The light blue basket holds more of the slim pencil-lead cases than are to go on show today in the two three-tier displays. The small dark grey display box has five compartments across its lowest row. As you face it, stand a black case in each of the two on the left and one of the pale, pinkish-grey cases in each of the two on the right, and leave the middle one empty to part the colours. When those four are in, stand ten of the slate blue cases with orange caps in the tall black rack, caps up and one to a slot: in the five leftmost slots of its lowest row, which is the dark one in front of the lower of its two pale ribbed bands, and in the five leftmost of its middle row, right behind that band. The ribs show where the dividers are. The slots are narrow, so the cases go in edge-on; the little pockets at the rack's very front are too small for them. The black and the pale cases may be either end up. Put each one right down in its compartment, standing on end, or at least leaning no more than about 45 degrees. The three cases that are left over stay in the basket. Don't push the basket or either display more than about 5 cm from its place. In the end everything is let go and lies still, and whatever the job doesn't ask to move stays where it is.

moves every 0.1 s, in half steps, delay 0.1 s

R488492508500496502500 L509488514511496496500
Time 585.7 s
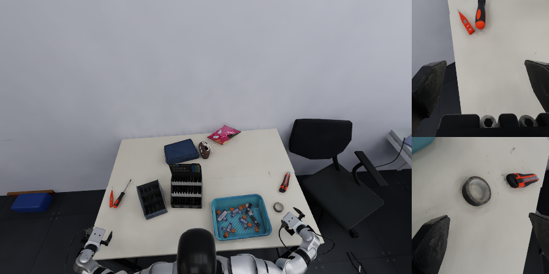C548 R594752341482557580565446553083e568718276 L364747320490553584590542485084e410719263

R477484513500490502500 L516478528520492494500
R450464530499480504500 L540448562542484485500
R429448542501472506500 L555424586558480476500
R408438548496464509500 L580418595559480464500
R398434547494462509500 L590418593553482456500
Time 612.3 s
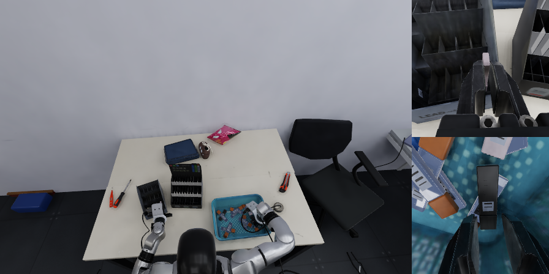C548 R558768332497600499584503554027e566700298 L430751354484536592598498518005e423738269

hold
hold
hold
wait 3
R500498500 L496512499
R500496500 L495524497
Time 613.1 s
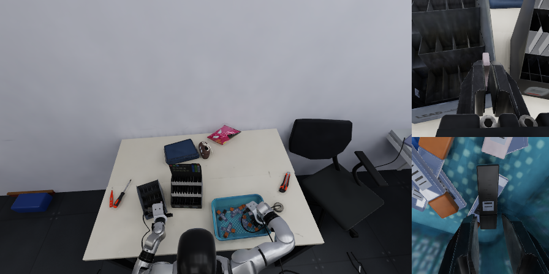C548 R558768332497600499584503554027e566700298 L431752354484536592598498518005e423738269

R500496500500500500473 L495522497500500502514
R502498502500502500473 L497514497500500502507
R501498504500502500486 L498506500
R501498504500500500486 L498504498
R500498502502500500486 L499498494
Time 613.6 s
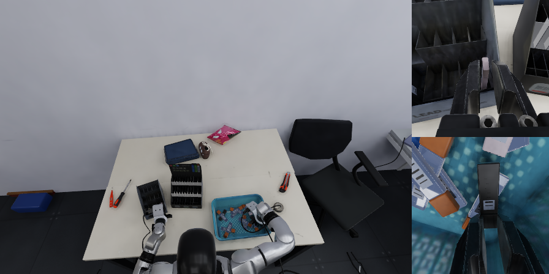C548 R557768332497600499584503554015e566700298 L430754354484536592598498518012e423739268

L500494490
R500494500 L511476478500500498500
R498486502 L515462467501500496500
R487466503501498504490 L544448467503502478514
R478452507503496507490 L568444472506504462514
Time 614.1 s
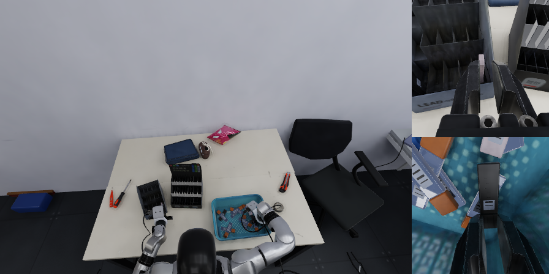C548 R558765332497600500584502553015e566699298 L434749350485536592598494518017e424739267

R446448515507488514490 L596446484506510444508
R420452521510482521490 L610448493506514436500
R394454528515474526490 L626450497504522425500
R383456532518470531490 L636452495501528420500
R372454536519464533490e481492529 L644452495497536421500
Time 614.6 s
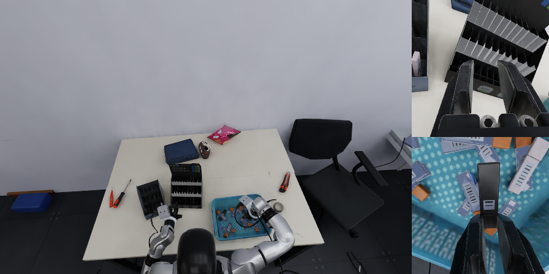C548 R540755338482598507575509565015e564697301 L457737349512532594584447507025e432744271

R366452541523460536490e476492534 L644448495496540425500
R365456536521456535490 L616464493494536443500
R371462529518454532490 L586480492492528459500
R375456536520452529490 L548494494494516480500
R378454541523452525490 L528496496498510491500
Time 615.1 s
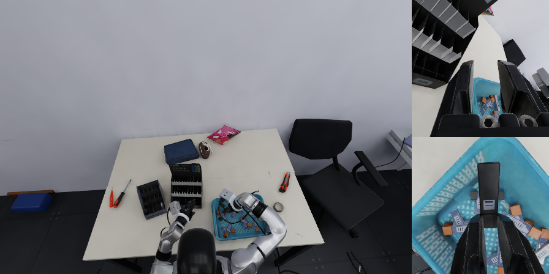C548 R510744345454588510546514588015e557697309 L478728348541523588558418494025e442747278

R387458541522454521490 L513500495498506498500
R391460538520454519490 L511500496
R419468532518466512490 L511500496
R443476525512476509490 L509502496
R474486515507488504490 L509502496
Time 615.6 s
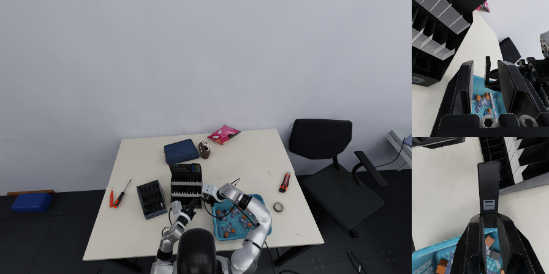C548 R489737351441581505517506598015e547697318 L479728348543523587557418493025e442747278

R486490509505494503490 L505502497
R495492505 L502500498
R495492503
R495492503
R495492503
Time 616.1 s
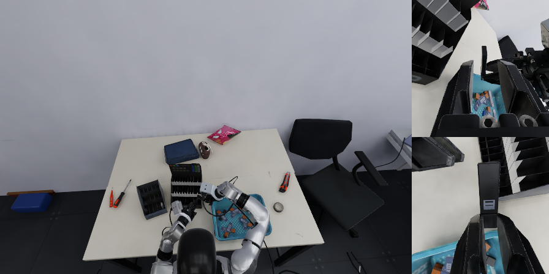C548 R488736352441580504515505599015e546696318 L480728348544523587556418493025e442747278

R496494501
R496494501
R498496502
hold
hold
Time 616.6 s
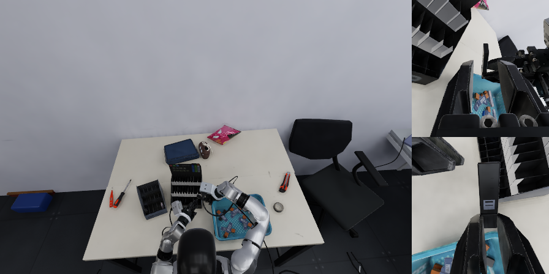C548 R487736352440580505514504599015e546696318 L480728348544523587556418493025e443747279

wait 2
L507502516501500504500
L516502532502500509500
L518506539502500509500
L517510534
L510510521
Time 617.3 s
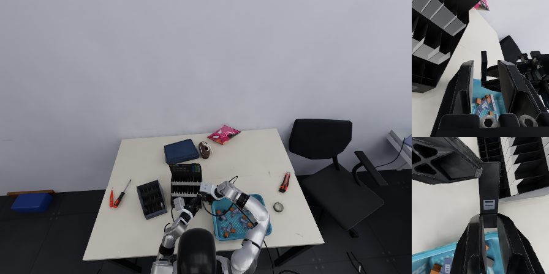C548 R487736352440580505514504599015e546696318 L483729353543524587559420492025e443746283

L506504510
L502498502500500500474
L502496500502500500474
L502496500502500500488
L500500502500498500495
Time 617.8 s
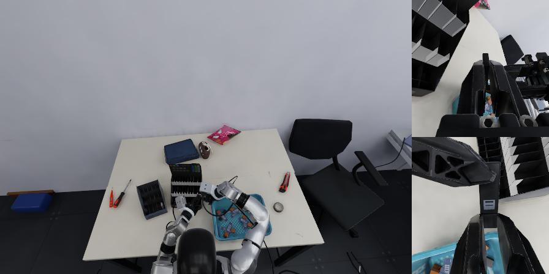C548 R487736352440580505514504599015e546696318 L483729354544524587560420492005e444746284

R500498498500500500514 L500500502500498500495
R500498498498500500514 L500500502500498500495
R509490498502500498511
R518482500
R535482499528502494500 L482500496499496506496
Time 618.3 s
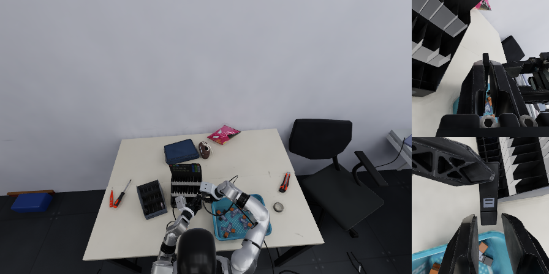C548 R489734353441580507515503599027e548696317 L483729354543524587560420493005e443746284

R545484500550500488500 L462502494499490514496
R549498498576496482500 L421502487498478528496
R542510497587490476500 L389506482495470540496
R541516499599480470500 L367504479496464548496
R541514501603472467500 L360504478495464550496
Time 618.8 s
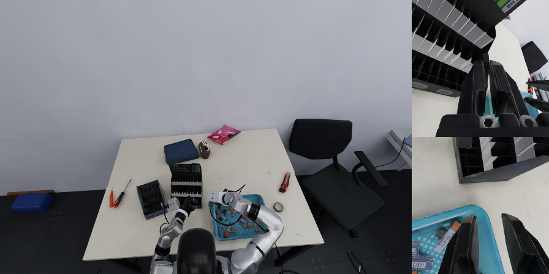C548 R501734354452574547509451587027e559695307 L466731352521534592577436506005e436744281

R543518501596462462500 L356504477495464552496
R539516498589454458500 L354504476492464554496
R540518496578446453500 L354502476492466554496
R541526492569440447500 L352500476492468554496
R545534489554430440500 L359504482495470552496
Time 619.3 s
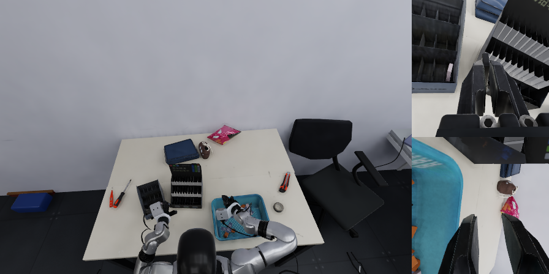C548 R512737355451548573466413535027e567695296 L435734347483541590591472530005e423738274

R555542490544426430500 L362506486495472550496
R560548486522426425500 L396518500498478538496e480478469
R563550485506430424500 L422528512498482528496e489488485
R573552485485436419500 L457528517501490515496
R583558483472442414500 L473526512500494510496
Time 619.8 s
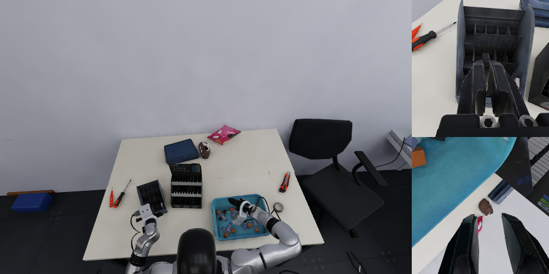C548 R523744353444563554420441486027e566692295 L416740347462538584590496543005e419734268

R590558483455456415500 L484510507501496506496
R598558482446470417500 L487500501
R600554483438488419500e441514585 L490494500
R605552480435498420500e418516593 L490494500
R586534482450506440500 L490494500
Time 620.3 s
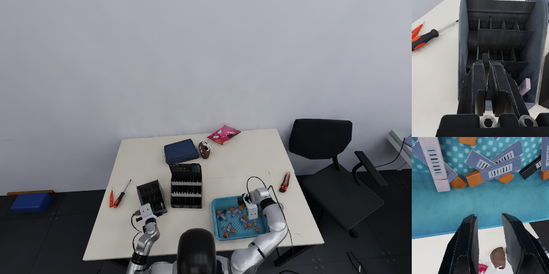C548 R539754352483598512405487472027e557692309 L416742348461537584590498543005e419734268

R573520485465510455500 L490494500
R552514485479510473500 L490492500
R533508489489506485500 L492494500
R523504491495506493500 L494496499
R514504493
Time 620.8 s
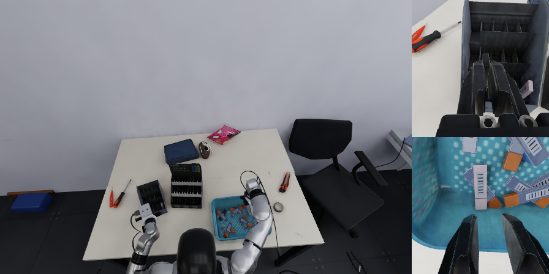C548 R547756351502600499403501476027e548693317 L414742348460537584590498544005e419734268

R510504494
R508504493
R507504495
R505504495
R505504497
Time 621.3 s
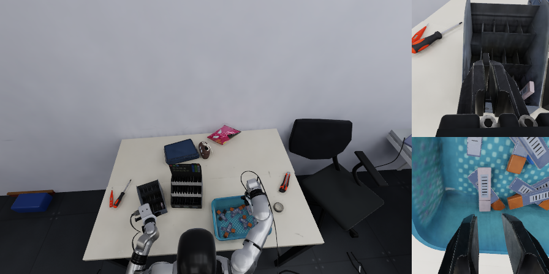C548 R549756350503600498403503478027e548693317 L414742348459536584590498544005e419734268

hold
hold
hold
R500518500 L503504503
R500534500 L505508505
R498544500 L505520505
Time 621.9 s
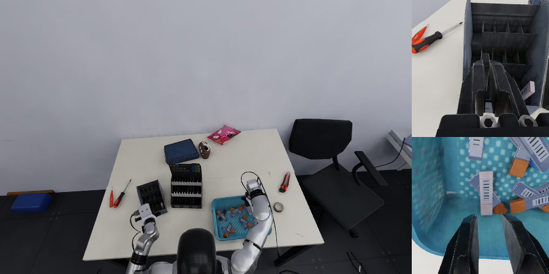C548 R550759349504600497403503478027e548695317 L414742348459536584590499544005e419735267

R497546503 L503530503
R497538505 L502536502
R496530507 L502540500
R498514508 L502540500
R499506504 L502540500
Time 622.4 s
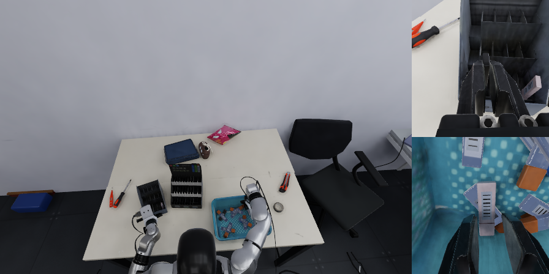C548 R549767349503600497403502478027e548700317 L414748348459536584590499544005e421736266

L502526500
L504516501
L504508501
L504508499
L504506499
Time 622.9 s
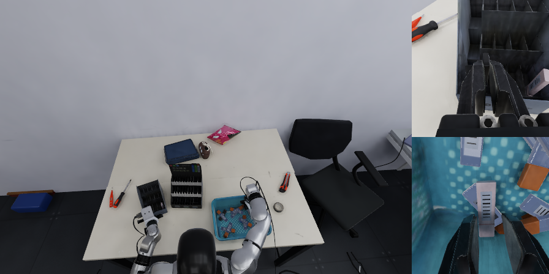C548 R549767349503600498403503478027e547700317 L414751349459536584590499544005e422737266

L504506499
L504504499
L502504500
hold
hold
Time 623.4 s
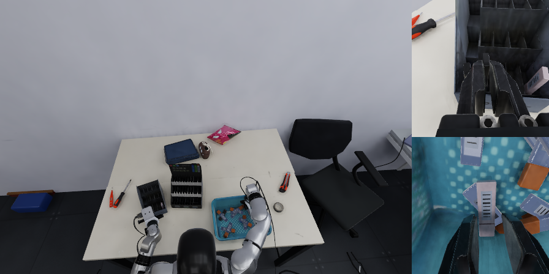C548 R549767349503600498403503478027e548700317 L415752348459536584590499544005e422737266

hold
hold
L500510500
L498522500
R500500500500498500473 L498520500502500500514
R500500500500498500473 L498514500500500500510
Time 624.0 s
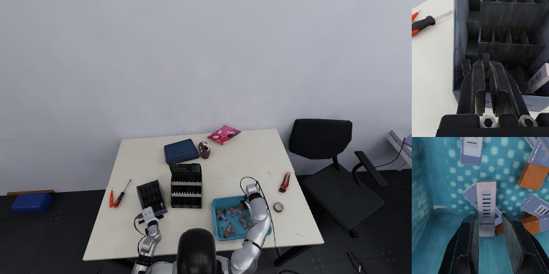C548 R549767349503600498403503478015e548700317 L414754348459536584590498544007e423738265

R500500500500500500486 L500504500500500500507
R502500500500500498486
R502500500500500500486 L502498498
L503496497
R500488500 L506492491
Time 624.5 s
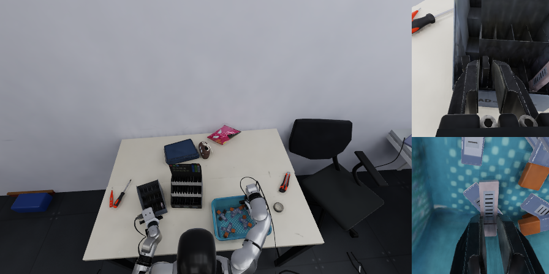C548 R549767349503600498403502477015e548699317 L414754348459536584590498544015e423738265

R500476500 L507488487
R492454500507500506490 L506480483
R482440500511500515490 L506474481
R448438503530500539490 L513468478502502498500
R419444505546500559490 L520466476503502497500
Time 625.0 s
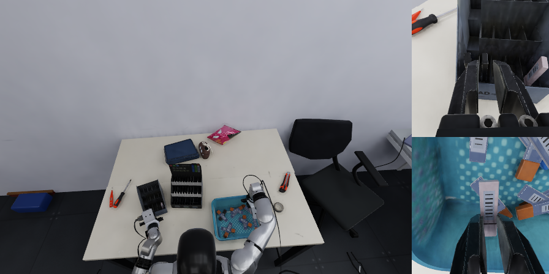C548 R549759349497600505402498479015e554696311 L416751345460537584590498544015e423737263

R394448510560510581490 L534466483505504487511
R373442518564518590490 L549470492505508479511
R374438524560534593490 L559474501506510473506
R380432525551548595490 L565478504506512471500
R392434526531562593490 L567480504507514469500
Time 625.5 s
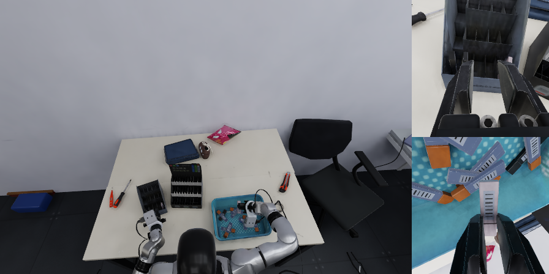C548 R526752350448569550418444492015e567696295 L427744343470538588590480539025e424738263

R407438523515570589490 L571482505505516468500
R418444519492574582490 L574482506505518468500
R426454513473574578490 L579482505503518466500
R431460507450570569490 L579482505503520466500
R436470501435564564490 L581482505503520466500
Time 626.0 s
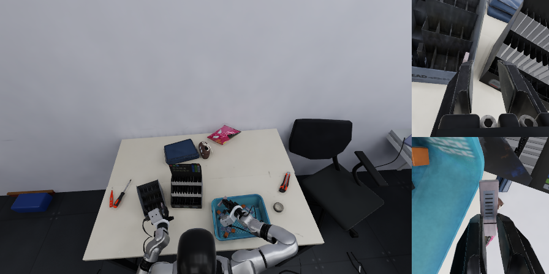C548 R508742354448547571463412531015e566702297 L440740345487539591587459529025e427741266

R437474497421552552490 L579482503505522468500
R440476495412544546490 L577482502504522470500e512508521
R442476494404534538490 L577482502504522470500e512506521
R444480492396528535490 L581480505503524468500
R448480493394518528490 L581480503503524468500
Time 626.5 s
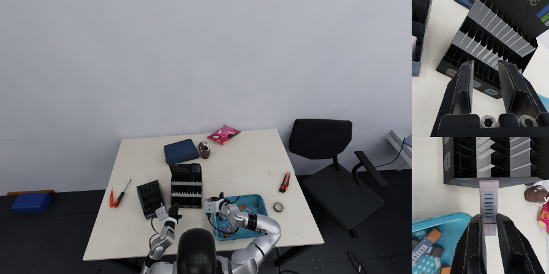C548 R493737354449572547505448585015e555707311 L456735346508535593578440516025e431744271

R451480491394512524490 L581480503502526470500
R462482494416506519490 L581484503502528470500
R473490494438504513490 L583482504502530470500
R486494497468502507490 L579484503502528472500
R490492500489500506490 L575484502504526474500
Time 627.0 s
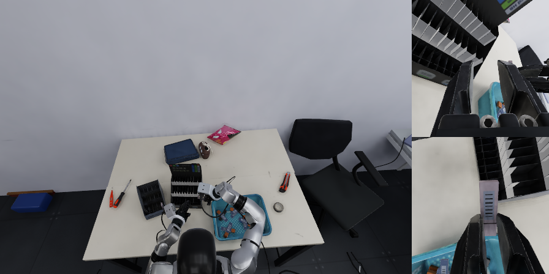C548 R486735353443582506515503599015e543702320 L471730348531527591565424501025e436746276

R494490499 L560488499502522480500
R490488498501498506490 L547490498501518486500
R492488498501498504490 L531492497502512492500
R492488498 L521496496501508496500
R494490499 L513498497500506498500
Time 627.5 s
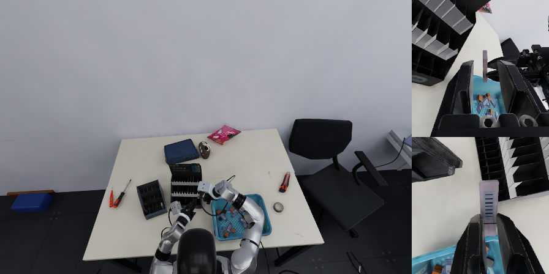C548 R486735353442581506516504599015e542701320 L479728348542523588557418494025e439746278

R494492501 L511498496
R496494499 L511498496
R498496500 L511498498
L509498498
L507500497
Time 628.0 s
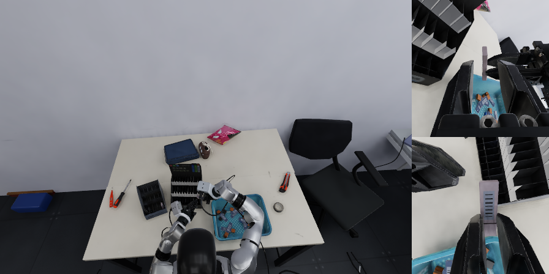C548 R485734353441581506515504599015e542701320 L480728348543522587557418493025e439746278

L504500499
hold
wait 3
L507506516
L514510530
L517514536
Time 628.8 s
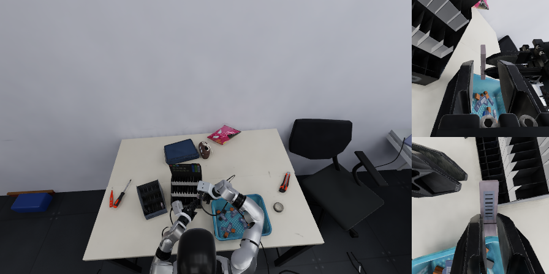C548 R485734353441581506515504599015e542701320 L481729350545522587556417492025e439746280

L513514536
L506508522
L500504510
L497500503500498500475
L498498502502498500475
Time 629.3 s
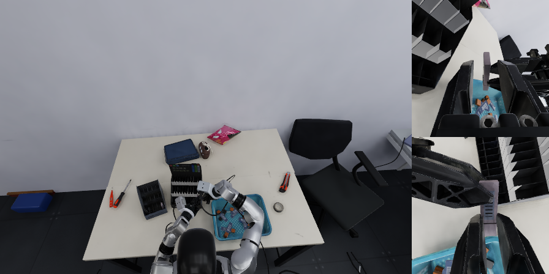C548 R485734353441581506515504599015e542701320 L483731354544523587556418493012e441746283

L498498502502498500488
L496500501500498500495
R500500500500500500514 L496500501500498500495
R500498500500500500514 L498500502500498500495
R509492498502498500511
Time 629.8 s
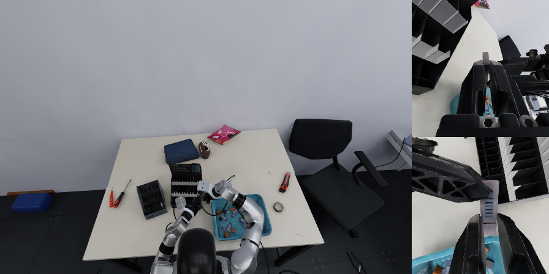C548 R485734353441581506515504599025e543700320 L483730354544523587556418493005e441746283

R515484495502496498500
R534488483517482487500 L482500498500496508496
R548498469529466478500 L464502496501492516496
R557526455540448466500 L424500490501484535496
R554546448544436458500 L394500487502476549496
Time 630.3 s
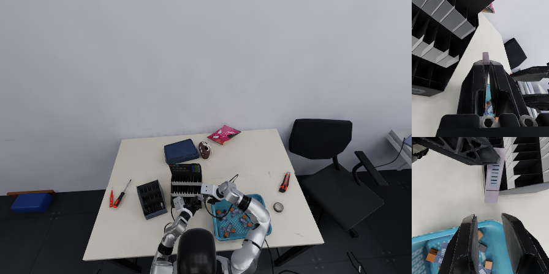C548 R494732348449585509499489599027e549697316 L477731354536527589565424496005e437744282

R556560441537424453500 L372498485501472560496
R558562439531418450500 L367496483499470561496
R560564439519416449500 L362496484498470565496
R560564439509416449500 L360496484496470567496
R565566436498418451500 L360496484496470565496
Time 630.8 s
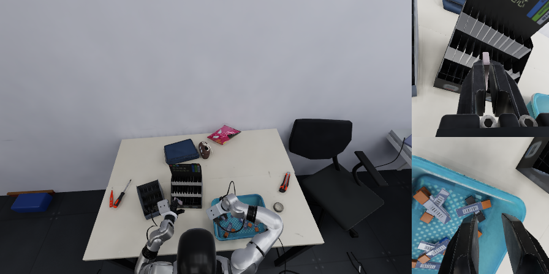C548 R507745334477597506439481577027e557695310 L448733350501538593592463514005e423737277

R569566435494420452500 L364494485495470562496
R559554447492440463500 L391500495498476547496
R543542460491458474500 L415508504499484534496
R525524479493480486500 L448528515500488520496
R513516486495490493500 L467538521501492516496
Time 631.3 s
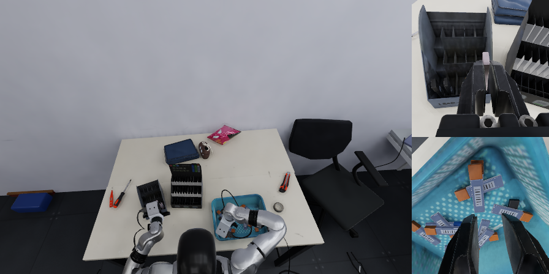C548 R517754325500600498411501545027e559695308 L428736349476537590596494528005e417732272

R508510493 L483538521500494508496e507510504
R507508495 L488528518501496506496
R506508493 L491512512
R505508495 L490502506
R505506497 L491496502
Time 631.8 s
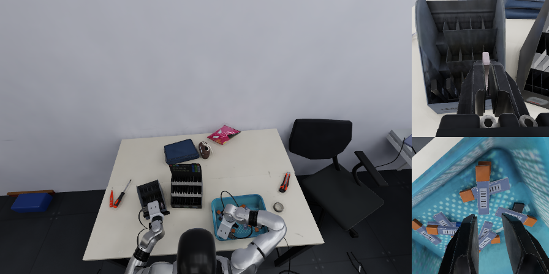C548 R518754324501600497410502544027e559695308 L426742352473538589595498530005e418733272

R502504498 L491494502
L491494502
L491494502
L491494502
L494494501
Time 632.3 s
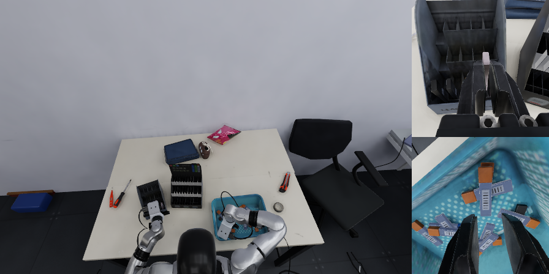C548 R518755324502600497410503544027e559695308 L426742352473537589595497530005e418733272

L496496501
hold
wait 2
R500518500 L500502500
R502536500 L500506500
R502546500 L500516500
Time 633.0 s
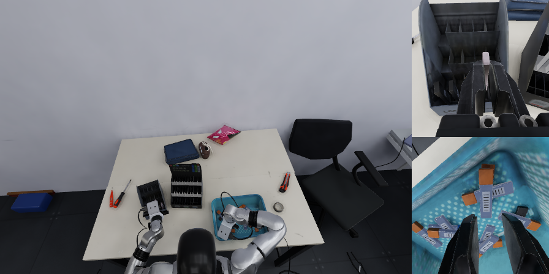C548 R518758323502600496410503543027e559696308 L425742353472536589595498531005e418733271

R503544503 L500530500
R501536504 L502542498
R501530504 L502542498
R501516504 L504540499
R502506502 L504540499
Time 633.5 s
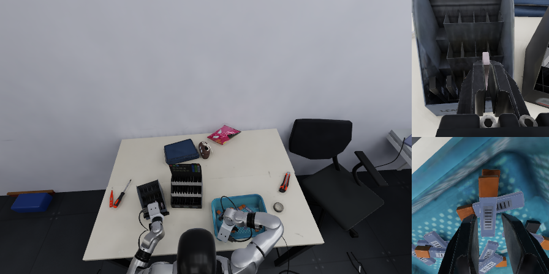C548 R519765323502600496410504543027e558700309 L425748353472536589595498531005e419735270

L505528497
L505518497
L505508497
L505508497
L505508497
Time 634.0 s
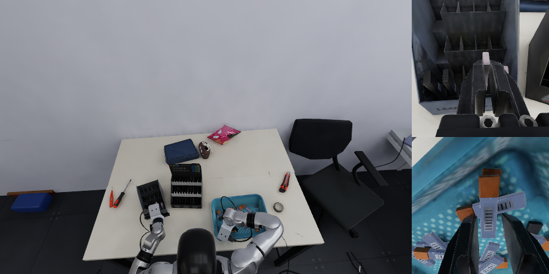C548 R519766323502600496410503544027e558700309 L425751353472536589595498531005e420736269

L505508497
L505506497
L502504498
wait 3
L500512500
L500524500
